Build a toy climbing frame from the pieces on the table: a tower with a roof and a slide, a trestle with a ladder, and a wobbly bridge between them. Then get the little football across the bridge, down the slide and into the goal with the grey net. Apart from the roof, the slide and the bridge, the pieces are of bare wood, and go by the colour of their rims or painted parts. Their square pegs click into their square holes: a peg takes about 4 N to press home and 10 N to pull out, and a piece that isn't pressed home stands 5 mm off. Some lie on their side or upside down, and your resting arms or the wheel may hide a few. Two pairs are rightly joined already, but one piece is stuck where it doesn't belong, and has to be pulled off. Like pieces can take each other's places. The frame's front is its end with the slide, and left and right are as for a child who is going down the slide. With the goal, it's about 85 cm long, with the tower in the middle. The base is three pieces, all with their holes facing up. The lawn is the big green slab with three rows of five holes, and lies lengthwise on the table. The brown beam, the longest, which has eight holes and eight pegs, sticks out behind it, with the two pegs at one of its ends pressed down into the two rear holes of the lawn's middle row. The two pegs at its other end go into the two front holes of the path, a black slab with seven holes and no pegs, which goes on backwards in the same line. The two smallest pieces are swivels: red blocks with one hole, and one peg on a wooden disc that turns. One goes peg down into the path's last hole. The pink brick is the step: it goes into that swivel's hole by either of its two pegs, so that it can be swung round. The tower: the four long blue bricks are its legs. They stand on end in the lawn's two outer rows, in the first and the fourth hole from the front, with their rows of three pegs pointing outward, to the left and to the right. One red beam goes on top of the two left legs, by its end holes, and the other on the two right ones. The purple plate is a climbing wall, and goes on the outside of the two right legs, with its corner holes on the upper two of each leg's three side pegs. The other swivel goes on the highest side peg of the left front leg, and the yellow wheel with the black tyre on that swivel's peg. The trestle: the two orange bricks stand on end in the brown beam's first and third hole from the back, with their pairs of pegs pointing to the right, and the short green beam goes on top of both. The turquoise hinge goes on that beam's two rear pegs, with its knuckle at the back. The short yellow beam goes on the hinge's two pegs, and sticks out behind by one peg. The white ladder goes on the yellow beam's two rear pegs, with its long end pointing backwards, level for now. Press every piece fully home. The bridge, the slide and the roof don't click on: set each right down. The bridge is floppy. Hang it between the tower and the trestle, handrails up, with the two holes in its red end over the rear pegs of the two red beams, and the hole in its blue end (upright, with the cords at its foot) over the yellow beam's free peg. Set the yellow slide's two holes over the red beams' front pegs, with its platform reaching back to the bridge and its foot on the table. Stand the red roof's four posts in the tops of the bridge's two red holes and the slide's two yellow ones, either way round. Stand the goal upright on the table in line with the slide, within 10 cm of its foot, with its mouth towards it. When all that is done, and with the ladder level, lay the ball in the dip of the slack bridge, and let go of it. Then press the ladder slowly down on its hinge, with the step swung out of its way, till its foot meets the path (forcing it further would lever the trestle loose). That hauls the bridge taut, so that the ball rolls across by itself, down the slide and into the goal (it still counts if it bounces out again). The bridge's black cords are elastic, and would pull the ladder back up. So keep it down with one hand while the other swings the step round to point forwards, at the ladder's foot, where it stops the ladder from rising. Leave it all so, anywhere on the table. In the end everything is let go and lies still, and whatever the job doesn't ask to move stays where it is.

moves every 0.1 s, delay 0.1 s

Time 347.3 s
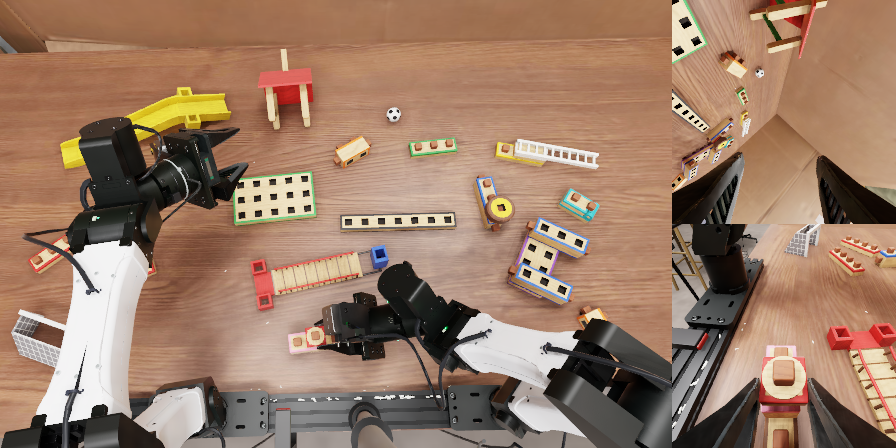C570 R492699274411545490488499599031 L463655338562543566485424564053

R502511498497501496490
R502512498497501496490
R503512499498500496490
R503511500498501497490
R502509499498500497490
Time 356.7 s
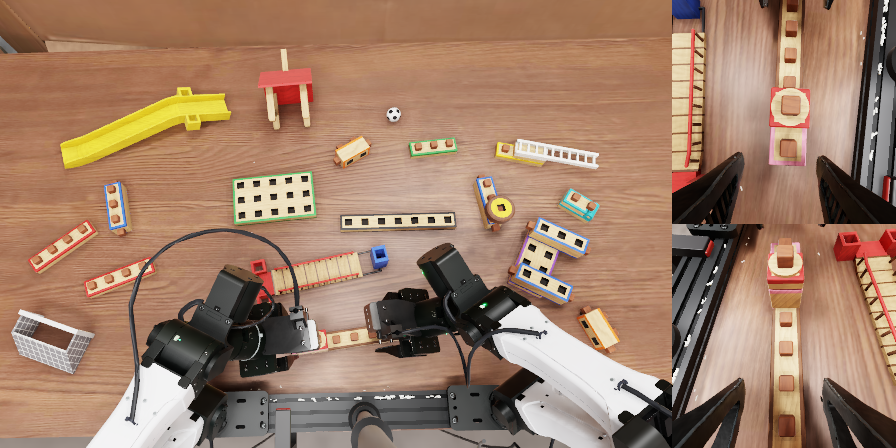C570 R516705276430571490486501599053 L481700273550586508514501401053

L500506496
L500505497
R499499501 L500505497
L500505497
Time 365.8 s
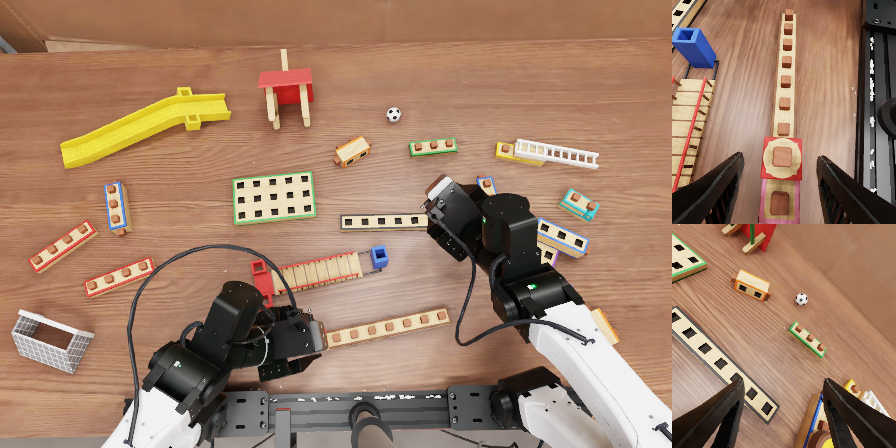C570 R542684324467560573565459563053 L490698273570569516521501402054

R447532427484452504500 L502508499498501502500
R440540415480445505500 L503511500498500502500
R437545406477441506500 L503513500497500502500
R437546403476440507500 L503513499497500502500
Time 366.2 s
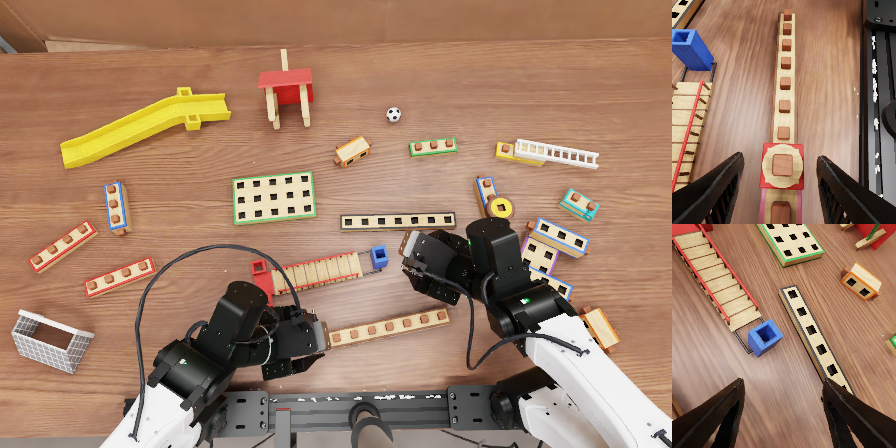C570 R529697304443572541534476591053 L492700273571569515520502402054

R448540418480451507500 L504516500497500502500
R458531436486462508500 L506519500498500502500
R472518461492477508500 L504520499497499503500
R486517471494486503500 L502518498497499503500
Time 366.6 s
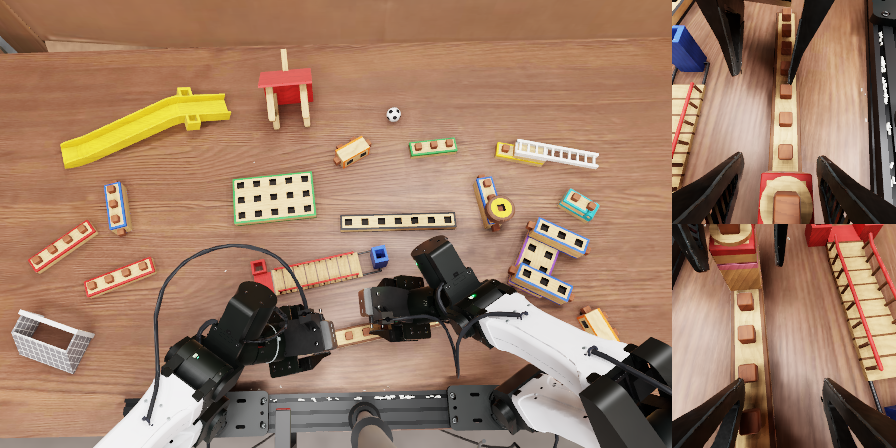C570 R511709282428569495487495599053 L494705274571569514518502402054

R500500500500500500500 L500500500500500500500
R500500500500500500500 L500500500
R500496498
R501496499
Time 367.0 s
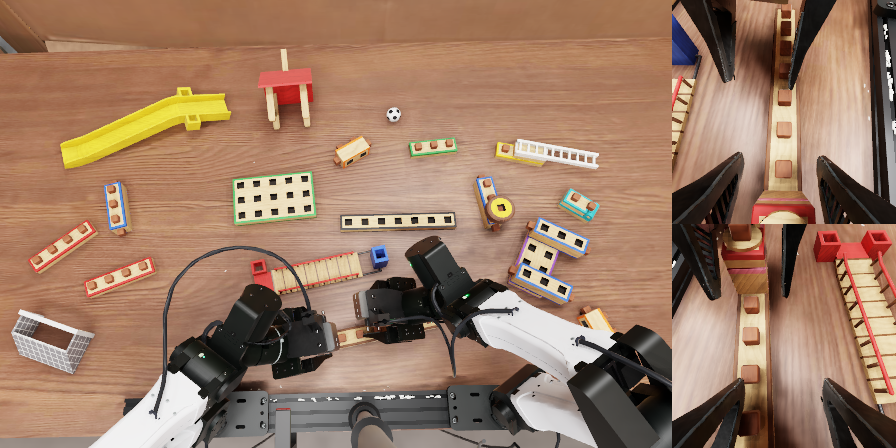C570 R511709283428569495488495599053 L495706274571569515518502402054

R501496498
R499496499
R499496499
R500496499
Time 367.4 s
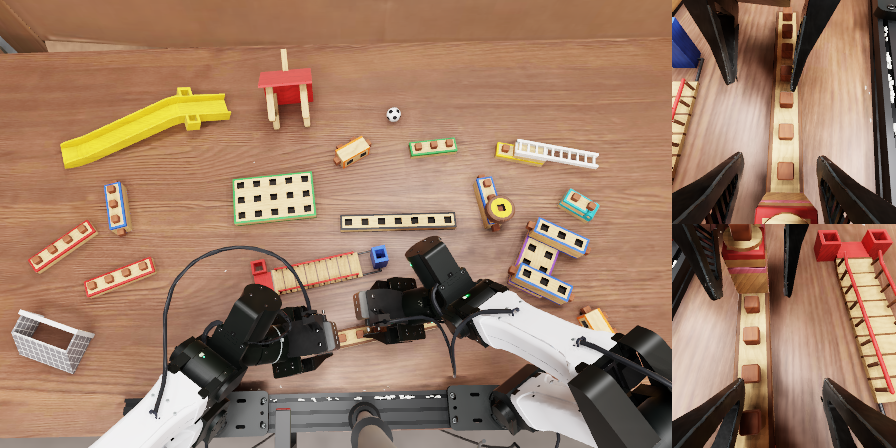C570 R511709282428569495488495599053 L495706274571569515518502402054

R500496499
R499496500
R498496501
R497496502
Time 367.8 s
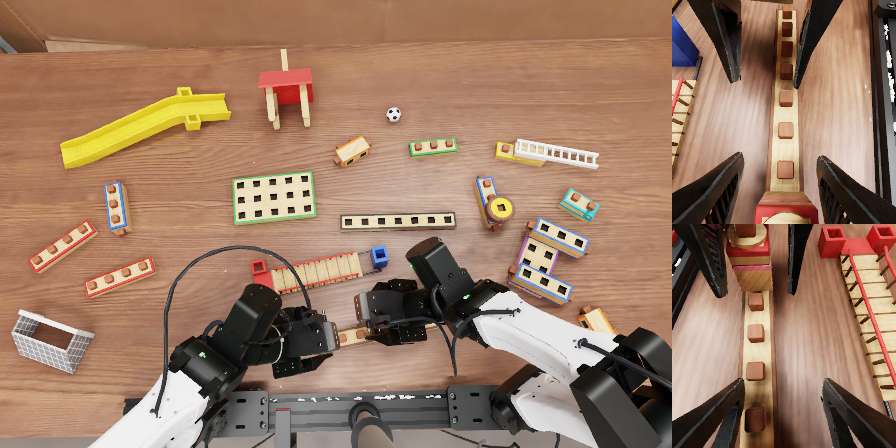C570 R512710282429570493487496599053 L495706274571569514518502402054

R497495502
R499494503501500501460 L500500499499500501460
R501493504501500501460 L499500499499500502460
R503491504501500501469 L498500500499499505469
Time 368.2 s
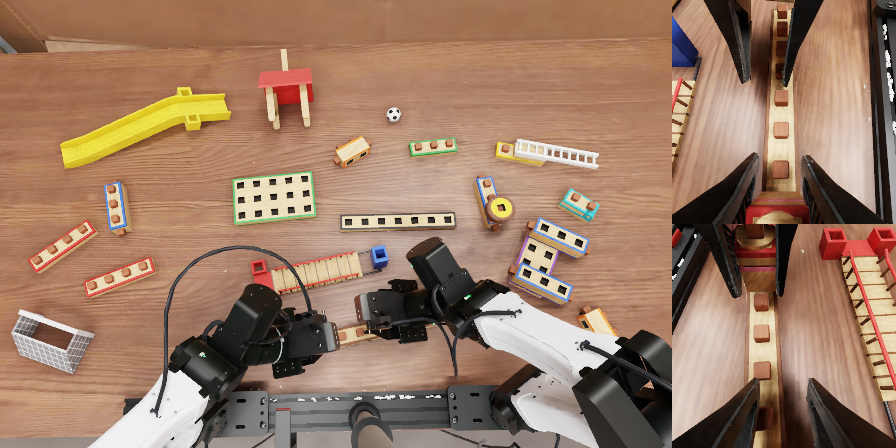C570 R512709281429570493487496599023 L495706274571569514518502402031

R505489505502500502486 L497499500498499507471
R507488504501499502500 L496499501498499510471
R509489501501498502500 L494499502498499512471
R511491500500496503500 L493499503499498514490
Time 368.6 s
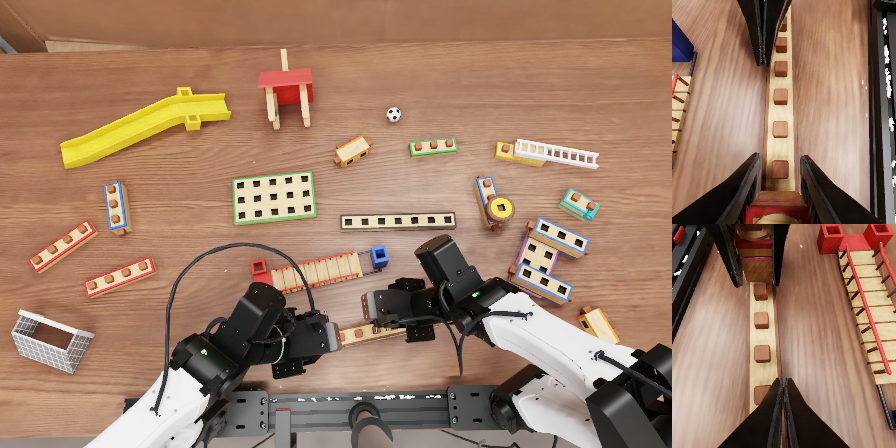C570 R516707281430572493488497599000 L494706273566574511517500401030

R513492499500495503500 L492500503499498515490
R514494498500494503500 L492501503499498516490
R513494498501493503500 L491501503499497516490
R510495499502493504500 L489501503499497517490
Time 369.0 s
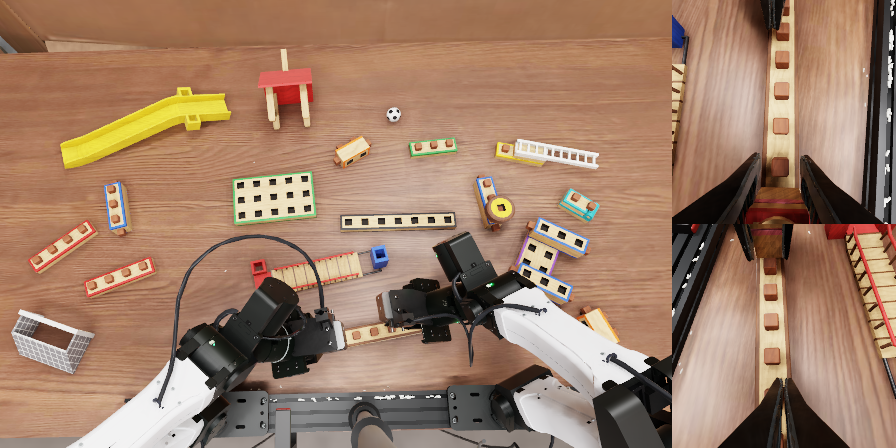C570 R522707280432572489486502599000 L493705273557582509516499401030

R507496500503493504500 L488501503499497518490
R502498500502494504500 L488500504499497519490
R498499499501496503500 L488500505499497520490
R495502499500497503500 L489500506500497518490
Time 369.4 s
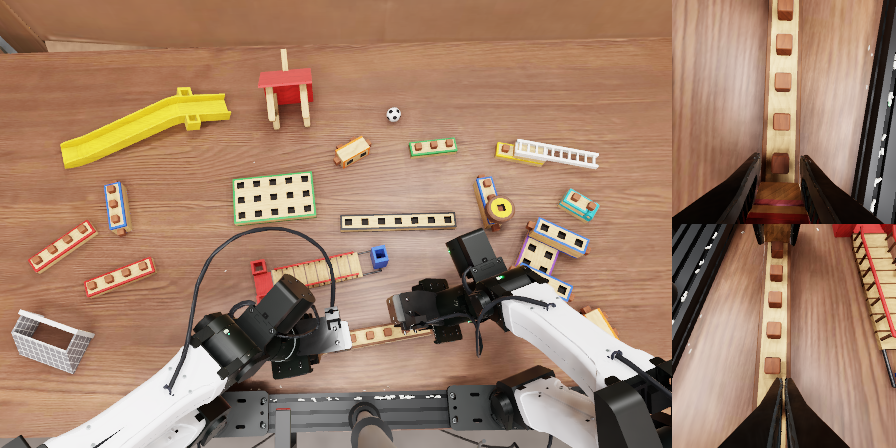C570 R525707280431572488481498598000 L491706271541591503517496401030

R494504498498498502500 L490502506501497517490
R493508498498499502500 L492504506502497512490
R492511496497500502500 L493505506503497509490
R492514492496500501500 L495506506503497507490
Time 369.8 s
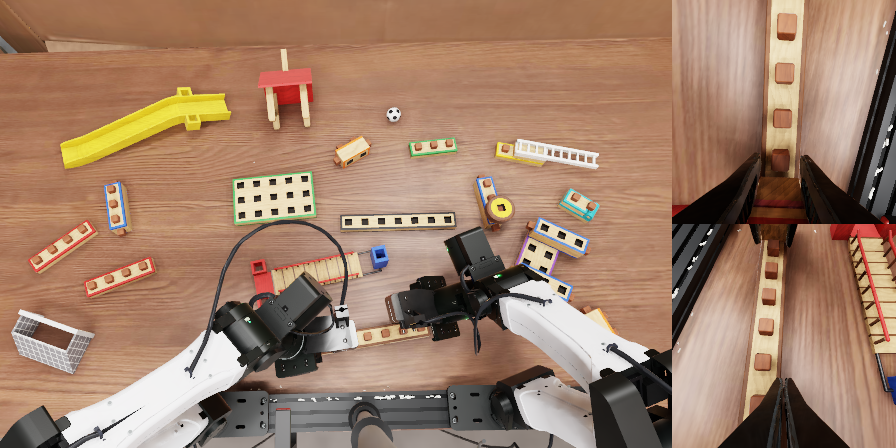C570 R524707282430571490480494598000 L489707271530595501517495402030

R495517487493500500500 L496507505503497505490
R497517486492501499500 L496507505503498504490
R497515487492501499500 L497507505503498503490
R498513487493501499500 L496507503502498504490
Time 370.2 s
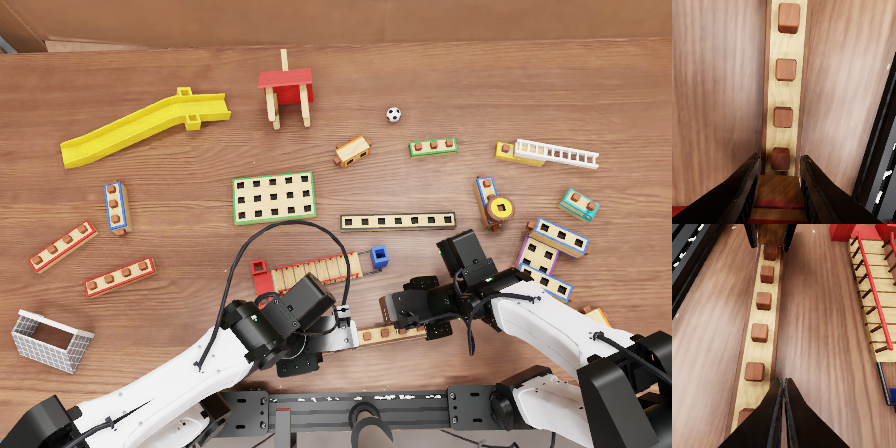C570 R522710282429570490479493598000 L489709271528596501518496402030

R499512488493501499500 L495508503502498504490
R501510488494501499500 L496507504503498503490
R501509489494501499500 L496506504503498503490
R501508489494500499500 L496506504503498503490
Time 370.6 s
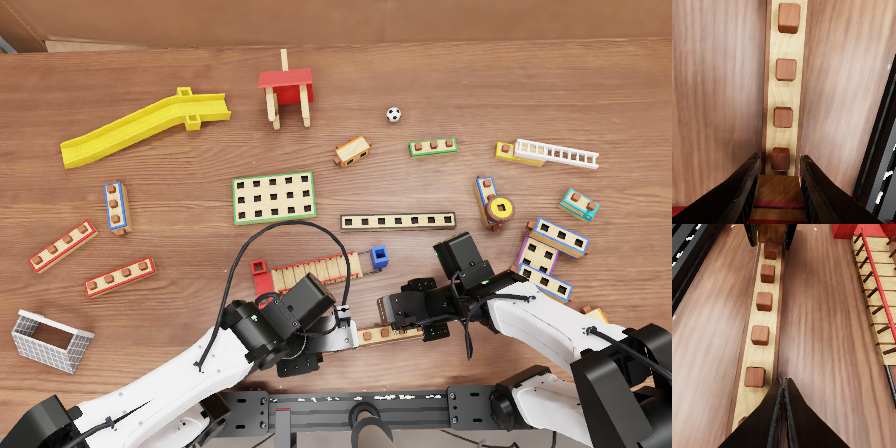C570 R521711282429570490480494598000 L489709271528596501518496402030

R501507490495500499500 L496506504503498503490
R501507490495500499500 L496506504503498503490
R501506491495500499500 L496506504503498503490
R502506491495500499500 L496506504503498503490
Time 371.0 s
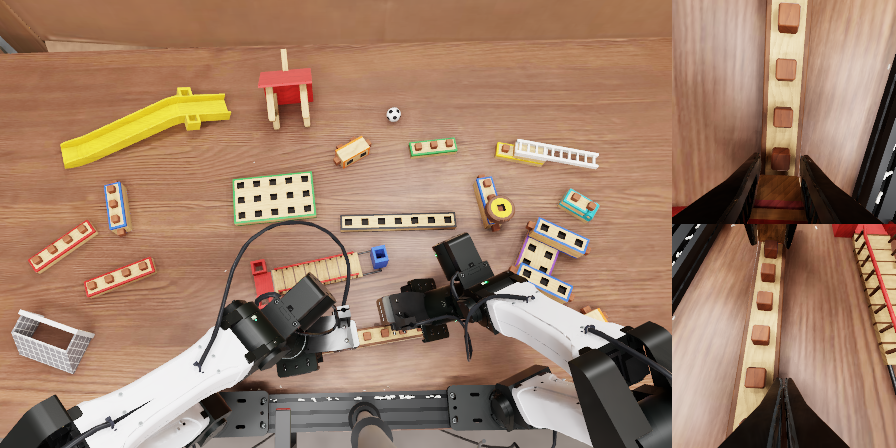C570 R521712282429570490480494598000 L489709271528596501518496402030

R502505491496500499500 L496506504503498503490
R502504492496500499500 L496506504503498503490
R502504491496499499500 L496506504503498503490
R502503492497499499500 L496506504503498503490
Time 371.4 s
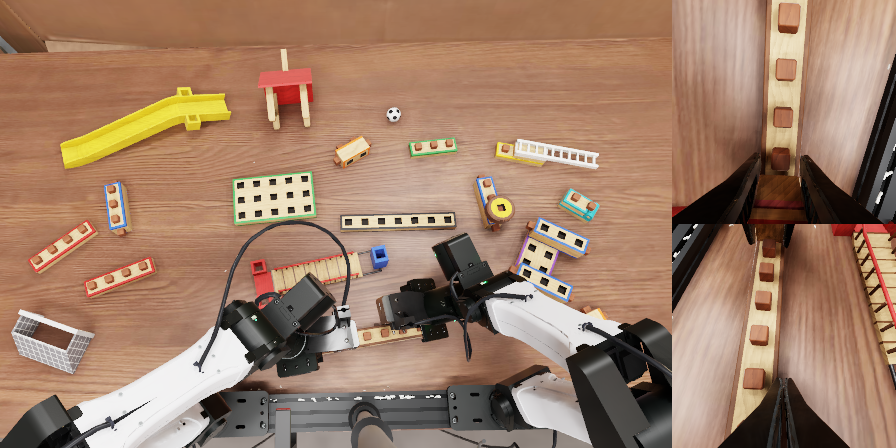C570 R521712282429570490481495598000 L489709271528596501518496402030

R502503492497499499500 L496506504503498503490
R502503492497499499500 L496506504503498503490
R502503492497499499500 L496506504503498503490
R502503492497499499500 L496506504503498503490
R502504492497499499500 L496506504503498503490
R502503492497499499540 L496506504503498503525
R502503492497499499540 L496506504503498503525
R502504491497499499537 L496505504503498503520
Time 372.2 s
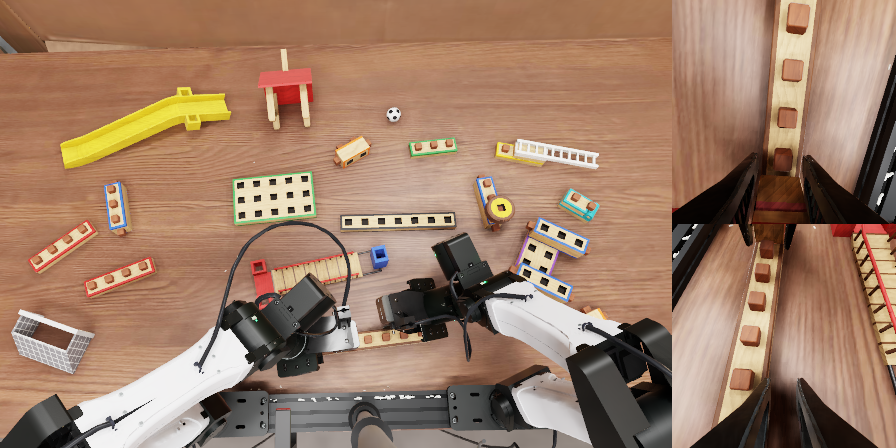C570 R521713280430570487480498598039 L489710272526597501518497402053

R500501499499500500515 L497502502502498502500
R499498504501500501507 L499500502
R498497505
R498496505
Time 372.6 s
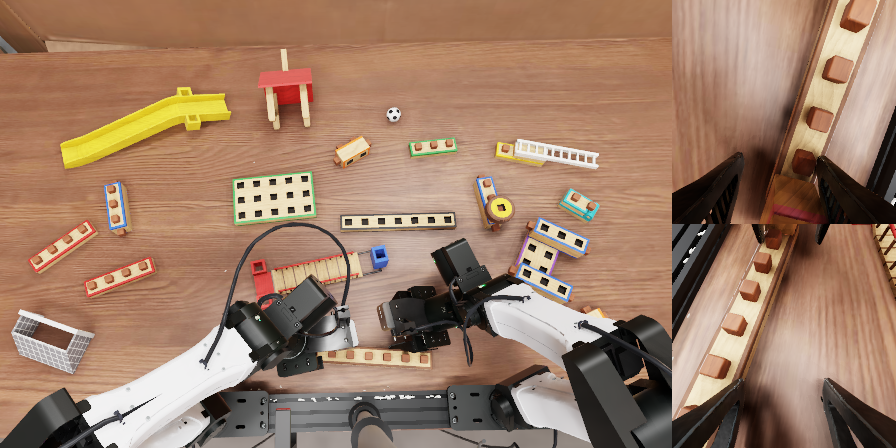C570 R522714278431571485479500598053 L488711272524597503519498402054

R498496505
R497491509505500502500 L503495499499501498500
R497485514507500503500 L505491497498502496500
R498479516508500503500 L505485499499502495500
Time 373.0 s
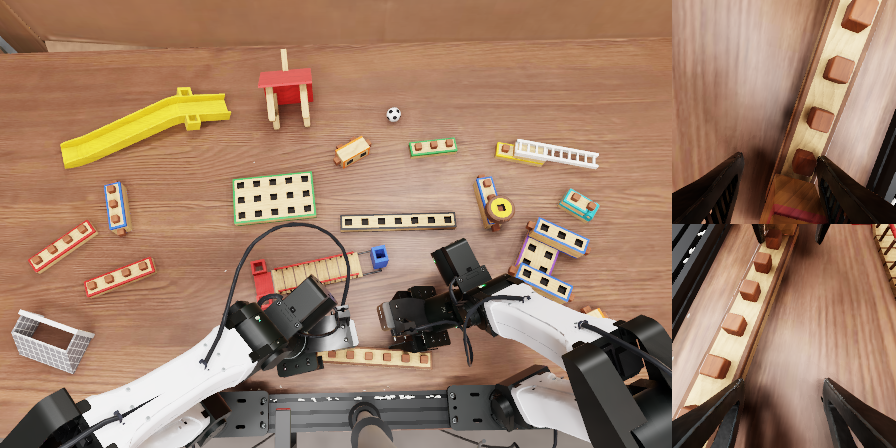C570 R522714278431571485479501598053 L488711272525597503520498402054

R500476516509500504500 L504479501500501495500
R505472514507500503500 L503472502500501496500
R510470510505500502500 L503466503499501496500
R509473511505499502500 L504468504499501497500
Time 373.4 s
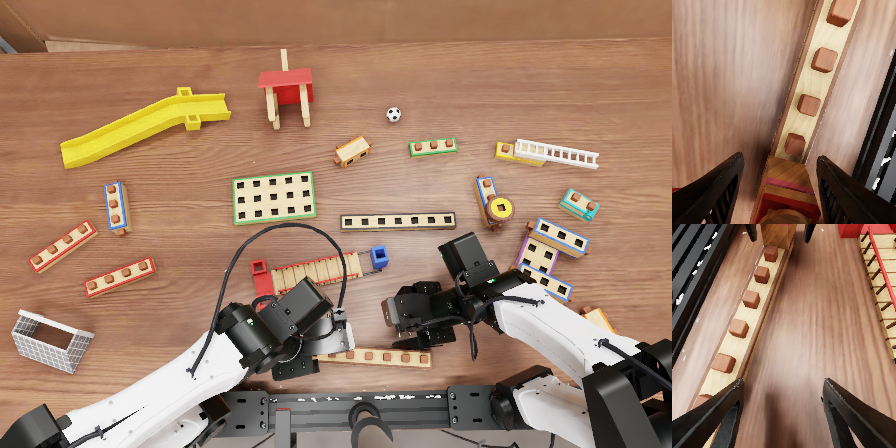C570 R524708279431571486481500598053 L486707271524597502519497402054

R507477511506498502500 L504472504499501497500
R503484510506498502500 L504481504499501497500
R500488509507498503500 L505486504499501496500
R499491509507499503500 L506489504499501496500
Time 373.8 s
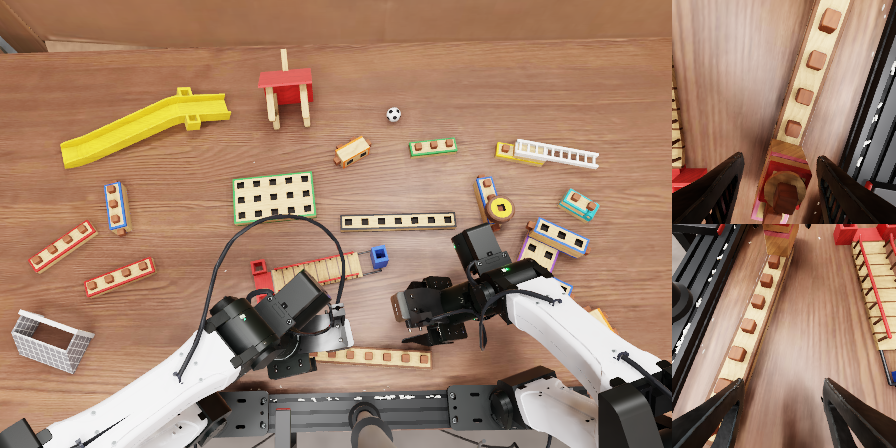C570 R526703280431570485480501598053 L485701271523597501519496402054

R499492508506499502500 L506489503500501496500
R499493507505499502500 L506489503500501496500
R499493507505500502500 L506489503500501497500
R499494506504500501500 L505491502500501497500
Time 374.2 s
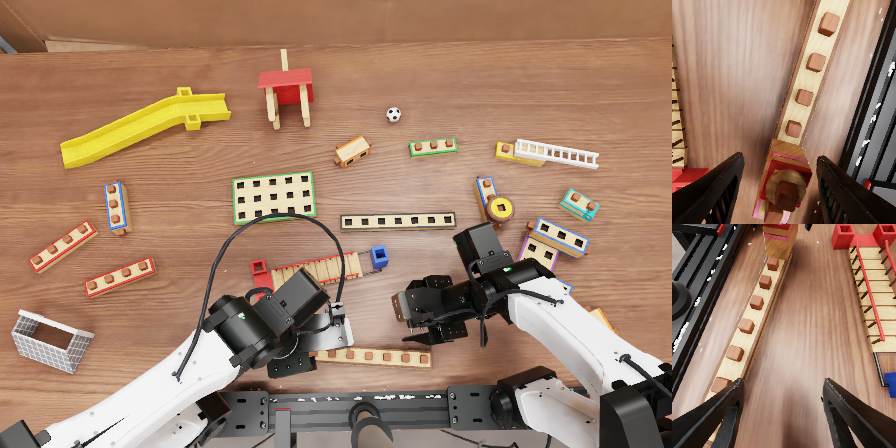C570 R526703280430570487480498598053 L486700271524597501519496402054

R499496504 L503495501
R500498502
hold
hold
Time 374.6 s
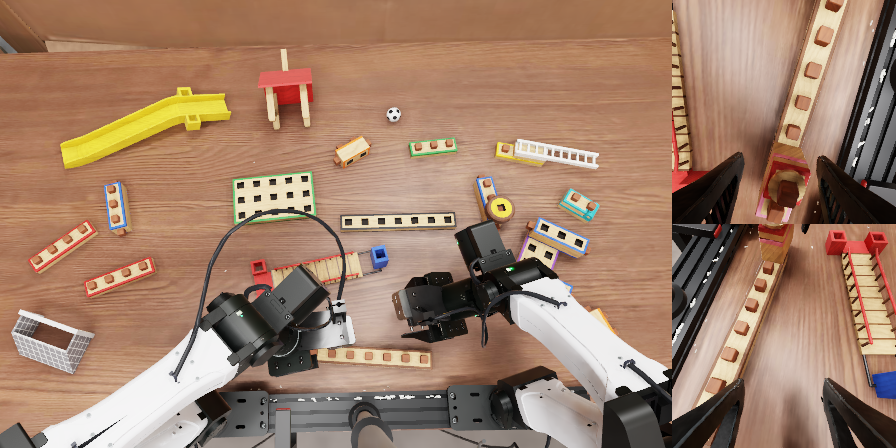C570 R526701282429570488479495598053 L487699271526597500518495402054

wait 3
L497500500498502499500
L495499499497504497500
L491496496496509492500
L488494494495514487500
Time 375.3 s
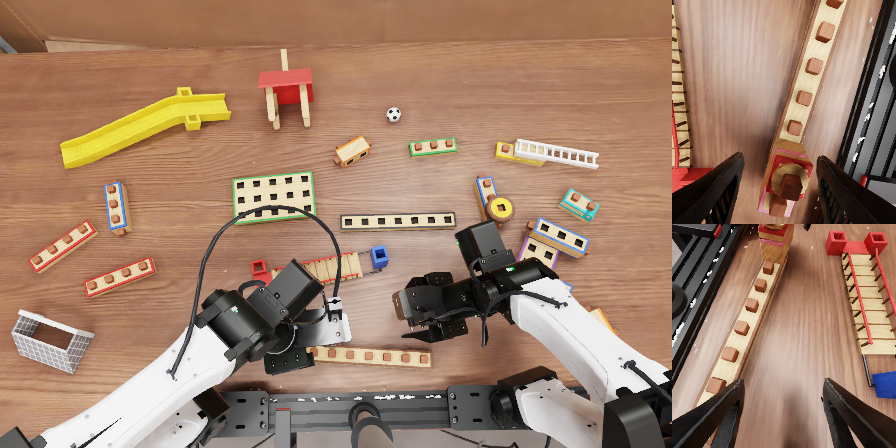C570 R526701281429570488479495598053 L485698272528596498518493402054

L488493491497518482505
L490495488499522478505
L493496486503521475500
L494498484505519473500
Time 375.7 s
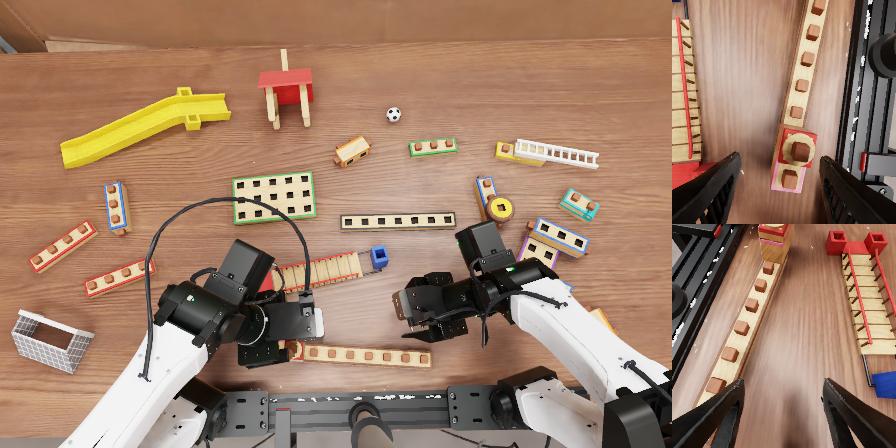C570 R526701281429570488479495598053 L479694273543590494508489401058

L499499486507515474500
L503500488509511474500
L509506488507509480500
L513512488505507484500
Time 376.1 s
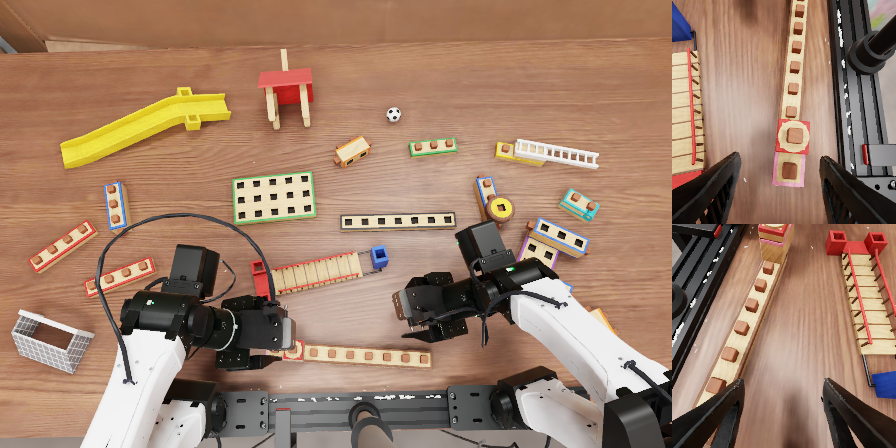C570 R526701281429570488479495598053 L476693272562578496498496400058

L513514489502505490500
L510514491499502494500
L507511491497501496500
L506509490496501497500
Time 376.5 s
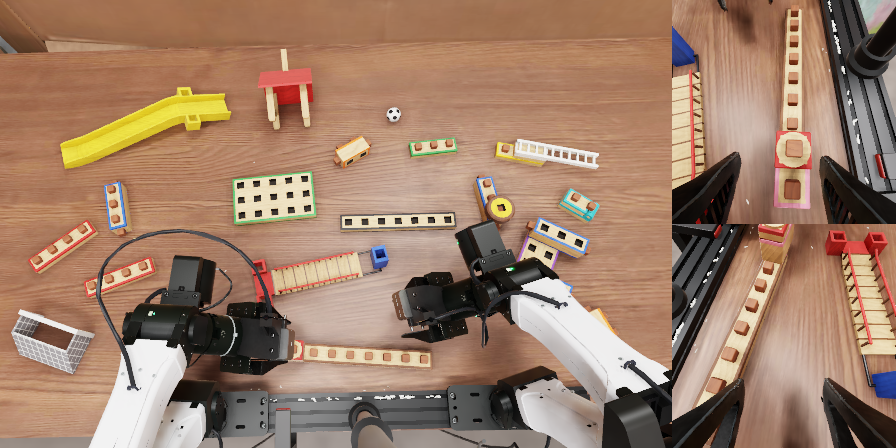C570 R526701281429570488479495598053 L479696271569572499494505400058

L505507490495501498500
L504506490495501498500
L504507490496501498500
L503507491496501498500
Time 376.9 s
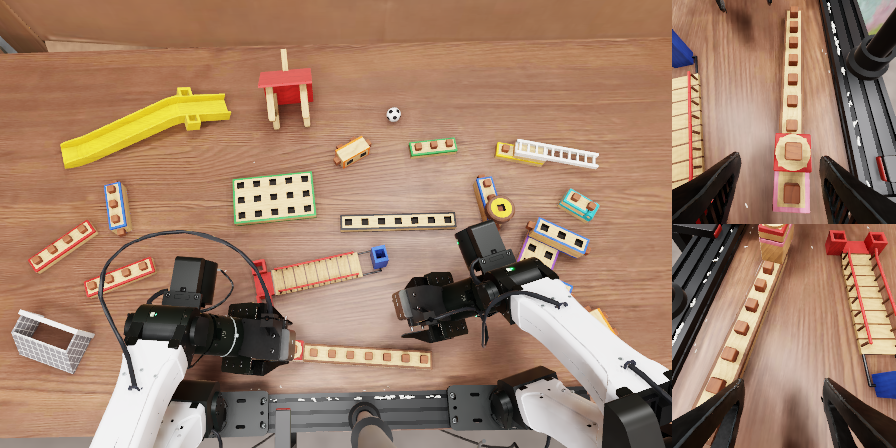C570 R526701282429570489479495598053 L479696271570572499494504400058

L503505493496500499500
L502502496
L501502497
L500502499
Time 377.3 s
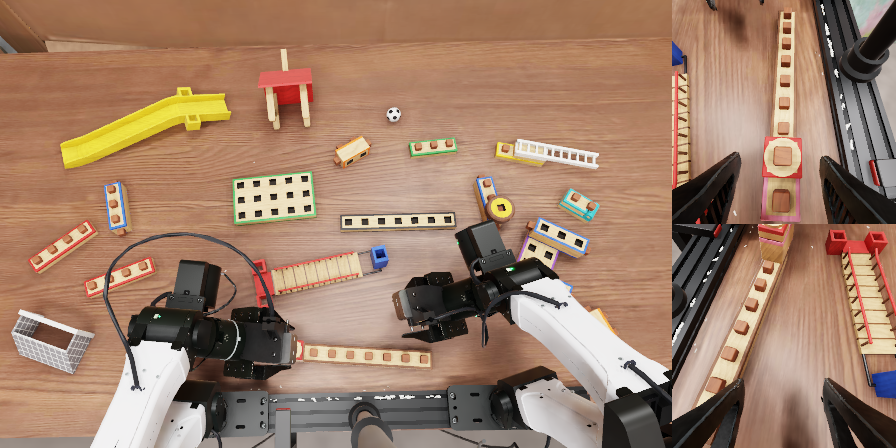C570 R526701282429570489479495598053 L480697269570571496494501400058

hold
hold
hold
hold
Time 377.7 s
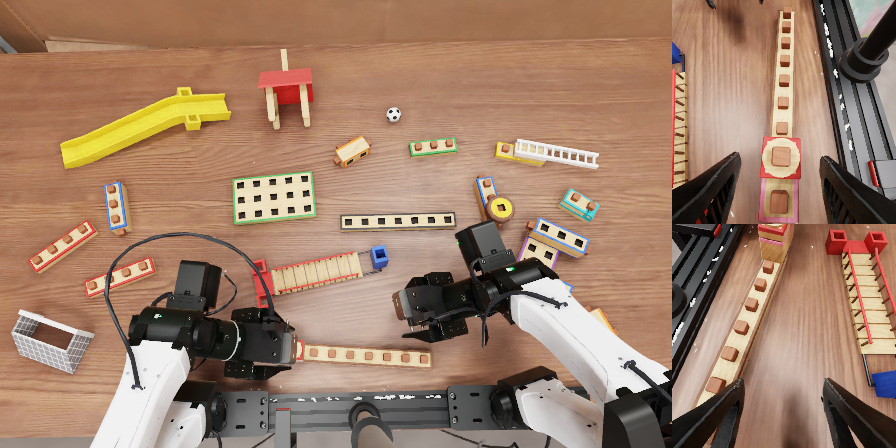C570 R526701282429570489479495598053 L480698269570571496494500400058

L501502500
L501504500
L504510499
L505514498
L507518497
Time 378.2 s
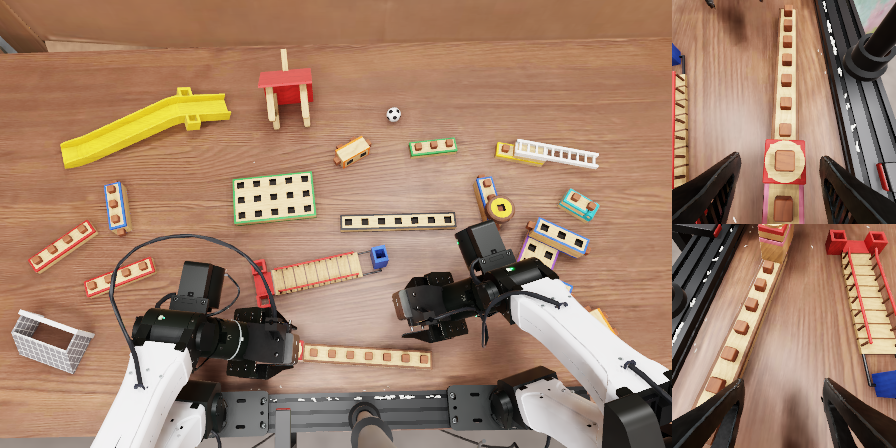C570 R526701282429570489479495598053 L481700269571571497493503400058

L508519497497499501500
L507517496496499501500
L505516496496498502500
L502512498497498502500
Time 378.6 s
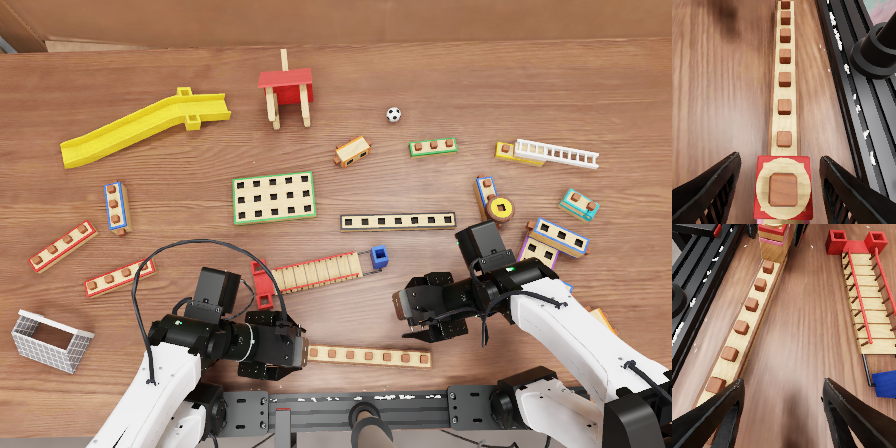C570 R526701282429570489479495598053 L485706269572570496491503400058

L500508499498498503500
L499505500499498503500
L498503501
L498503501
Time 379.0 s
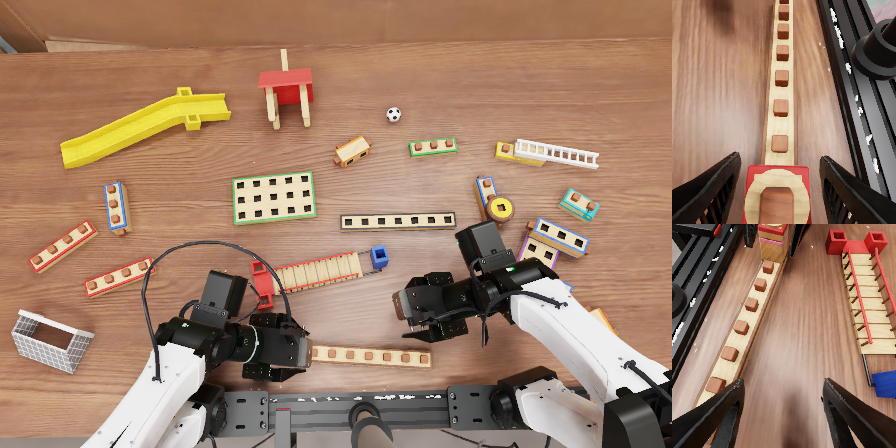C570 R526701282429570489479495598053 L485708268571570494492500400058

L498502502
L498502502
L498501502
L498501501501500501460
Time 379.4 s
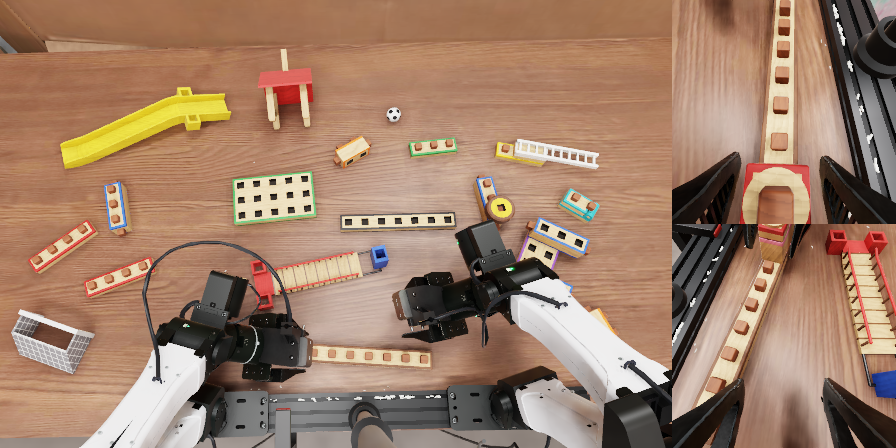C570 R526701282429570489479495598053 L485708268570571495493499400058

L499500501500500500460
L500500500500500500464
L500499501501500500470
L500499500500500500470
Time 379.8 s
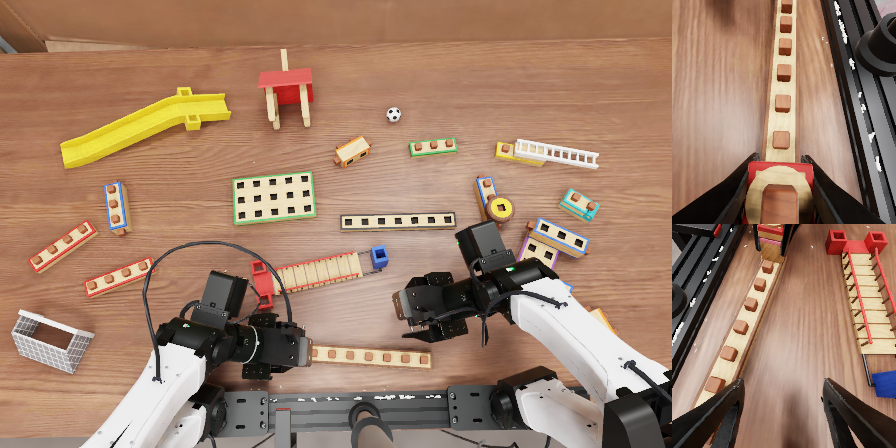C570 R526701282429570489479495598053 L485708268570571495493500400031

L500500500500500500470
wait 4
L502500502500499500490
L504500504500498500490
L508500508500494500490
L510500511499491500490
L511501512496488500490
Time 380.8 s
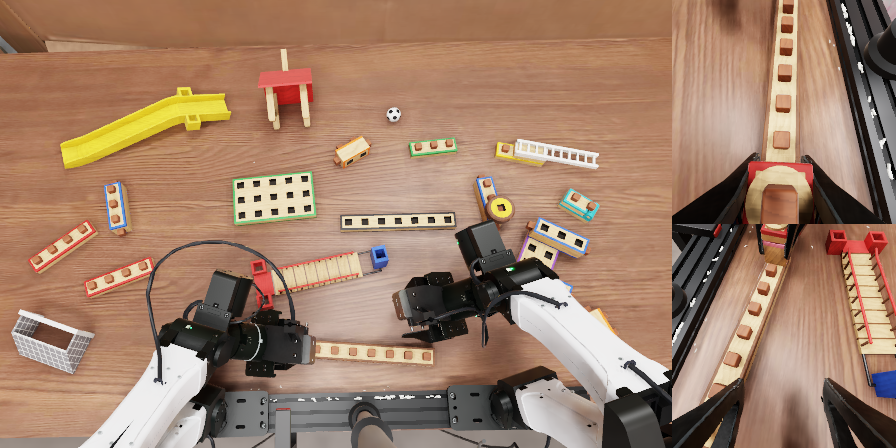C570 R526701282429570489479495598053 L487708271570571500496504400031

L512501513494486500490
L512501512494485500490
L512501512494485500490
L509502508493487501490
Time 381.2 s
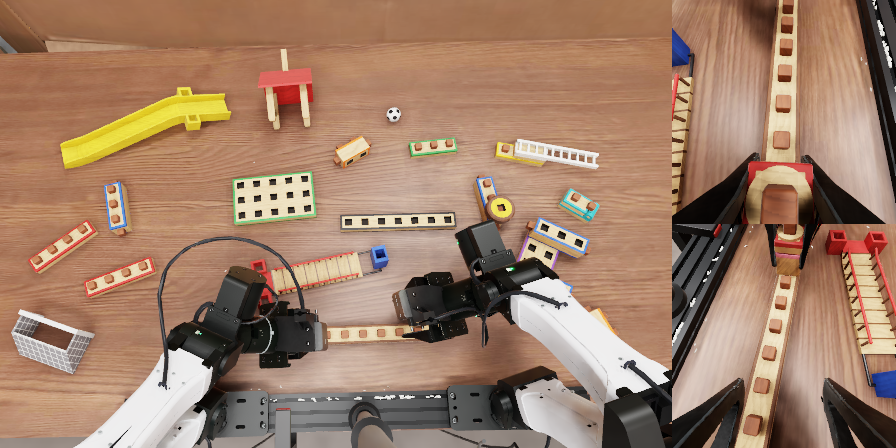C570 R526701282429570489479495598053 L491708276571570508506505400031

L506503507494489501490
L503501504496493500490
L501501503497495500490
L501501501498497500490
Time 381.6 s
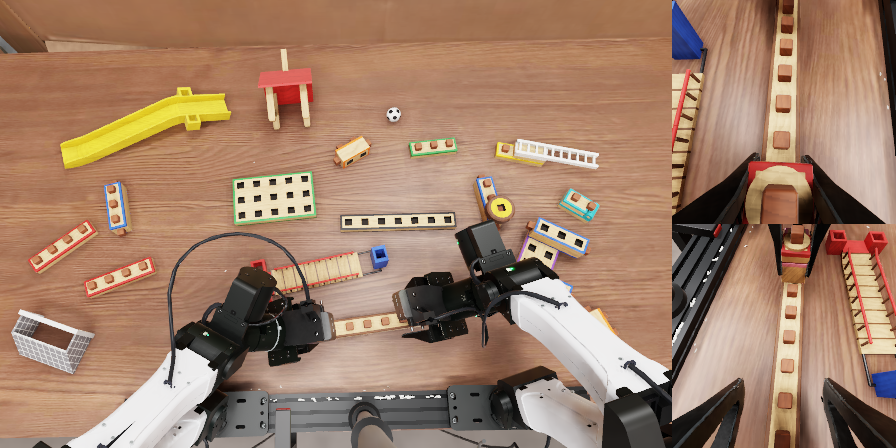C570 R526701282429570489479495598053 L493708278569571511515501401031

hold
hold
hold
hold
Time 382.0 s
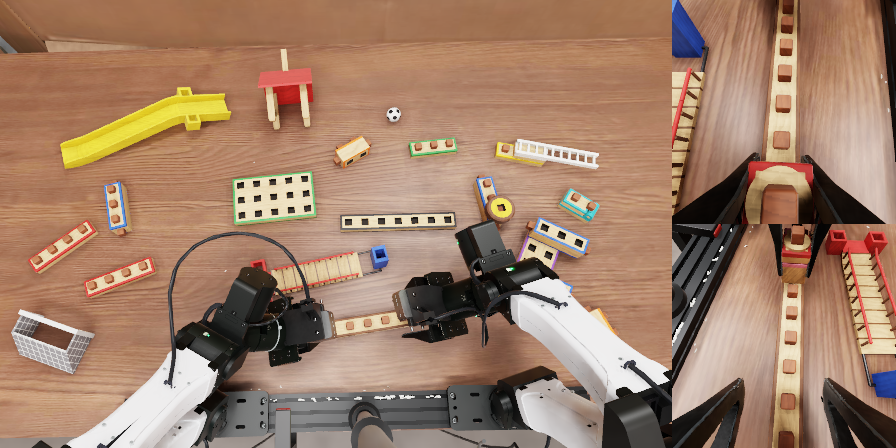C570 R526701282429570489479495598053 L493708278569571512516500401031

hold
hold
hold
R496499501499501500505
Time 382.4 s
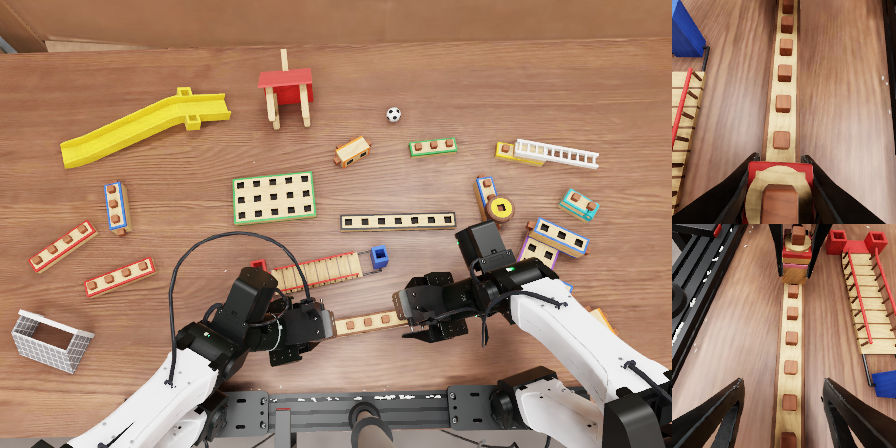C570 R526701282429570489479495598053 L493708278569571512517500401031

R493497501498502500505
R490498501497504499510
R486500501497505499508
R487506500497505499506
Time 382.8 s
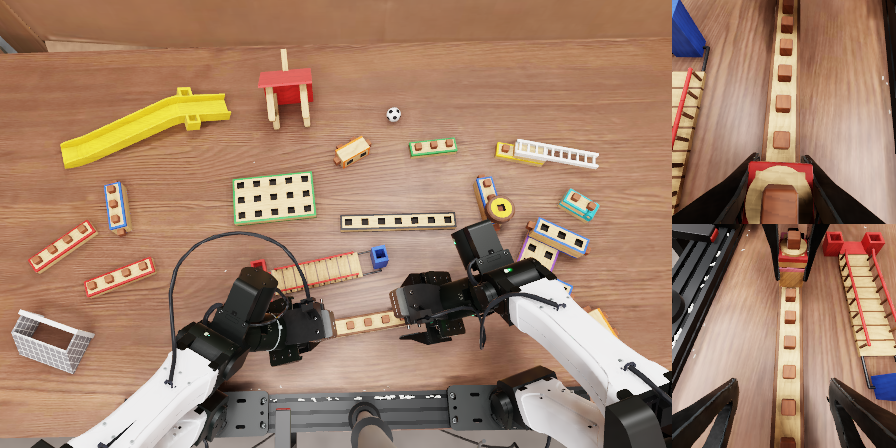C570 R524700282429570490482496598065 L493708278569571512517500401031

R489512498495505498500
R494516493494503498500
R498519489493502497500
R501518488493501496500
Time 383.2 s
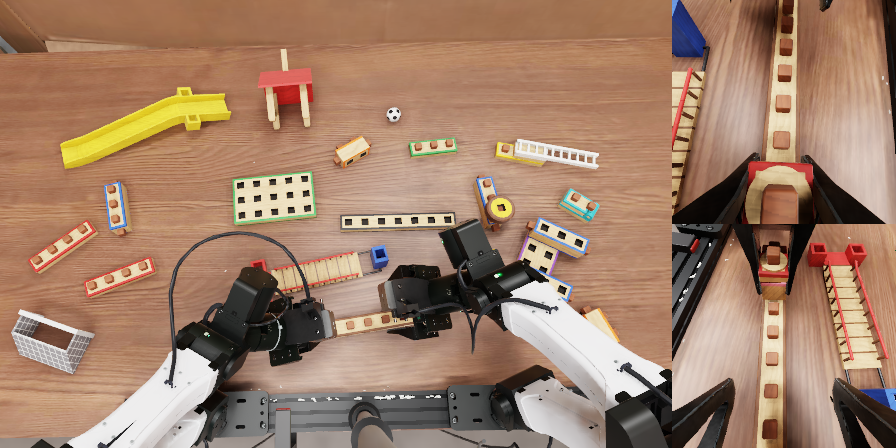C570 R520700285428569493485494599067 L493708278569571512517500401031

R502515488494501497500
R502513489495500497500
R502512489495500498500
R502512490496500498500
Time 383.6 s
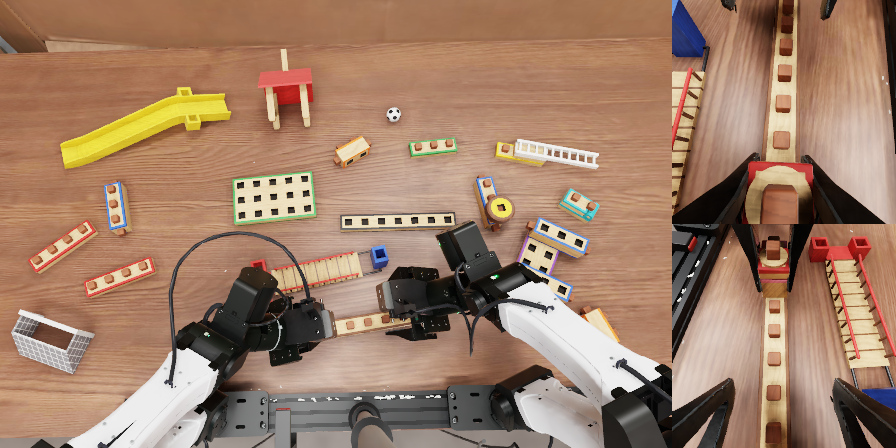C570 R520702284428569493486496599067 L493708278569571512517500401031

R502512490496500498500
R502509491496499498500
R501505495
R501502498
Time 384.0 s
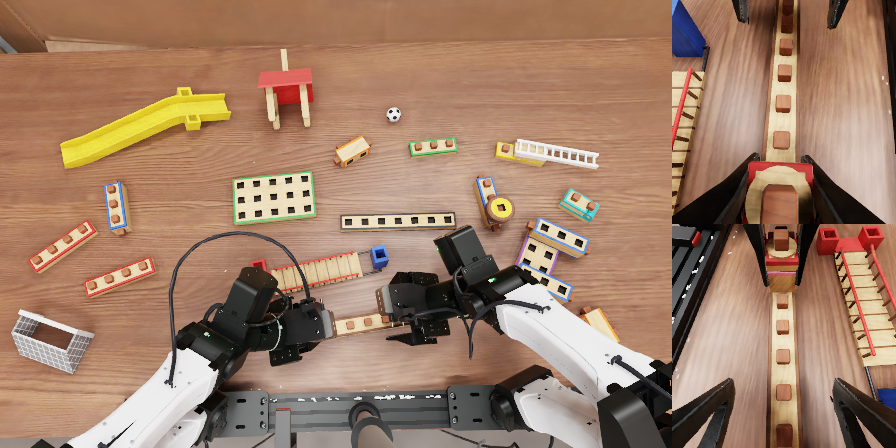C570 R520704282429570491486499599067 L493708278569571512517500401031

R501501498
hold
hold
hold
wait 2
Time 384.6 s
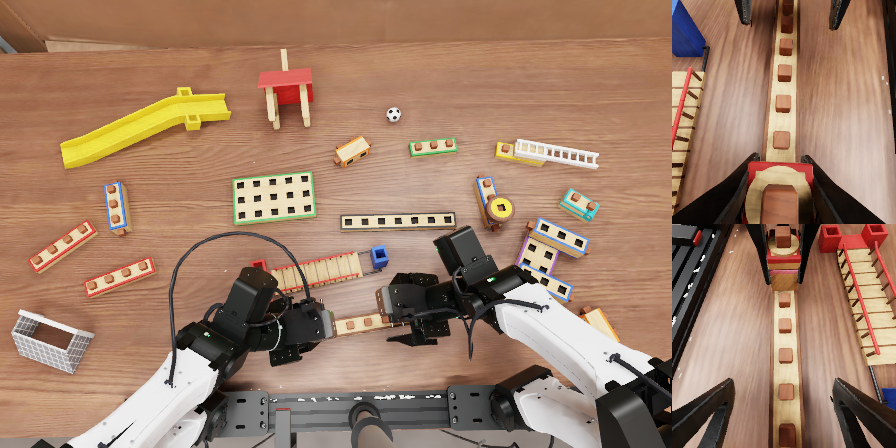C570 R520704282430571490486500599067 L493708278569571512517500401031

hold
R499503500
R498505501
R495510501
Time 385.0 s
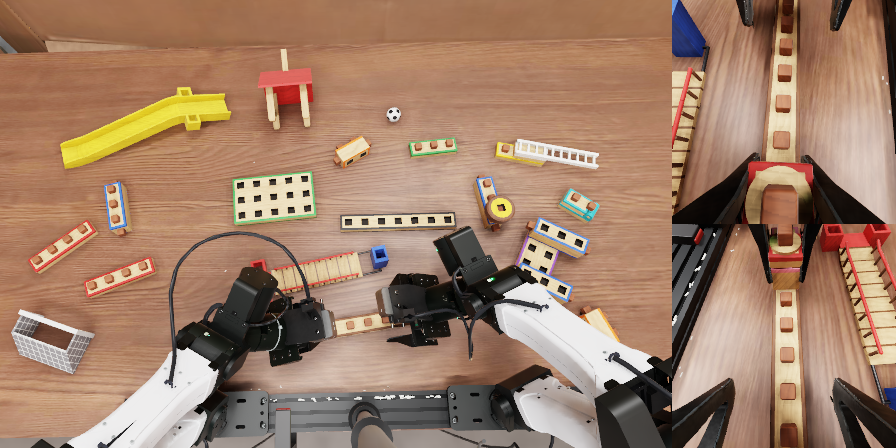C570 R521705282430571489485500599067 L493708278569571512517500401031

R492513501501499500500
R491517499
R491518500
R493516500
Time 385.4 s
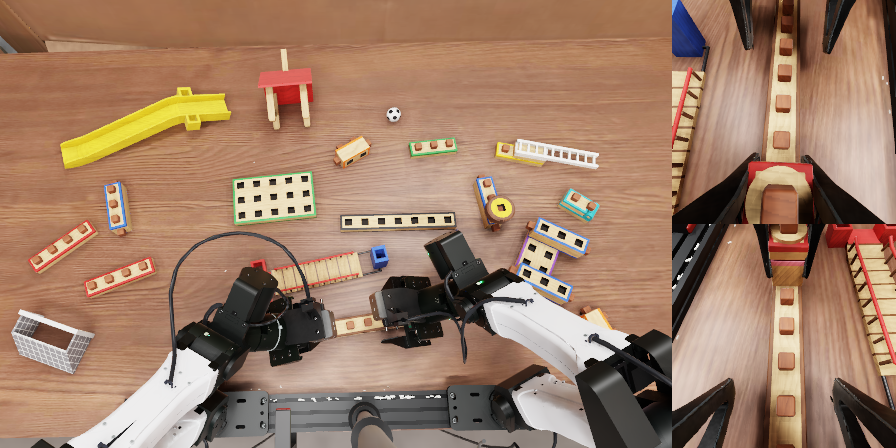C570 R518710282430570489482498598067 L493708278569571512517500401031

R495513500
R496509500
R497506501
R498503502
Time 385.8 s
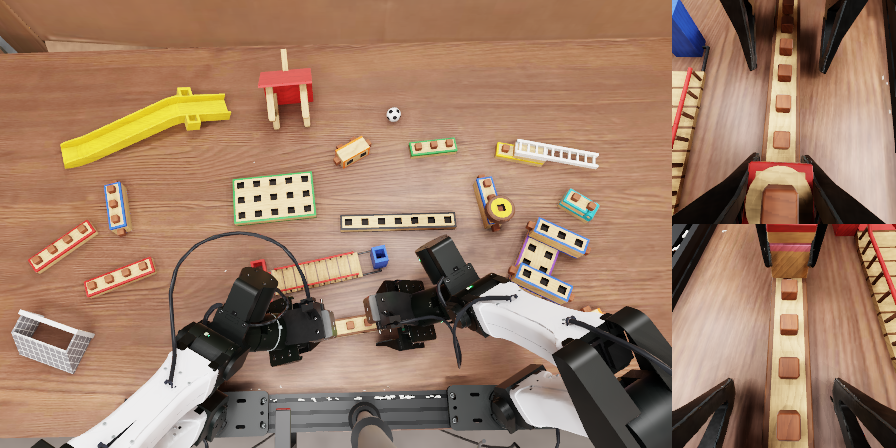C570 R516714281430571488483499598067 L493708278569571512517500401031

R498501502
R498500502
R499499503
R499499503
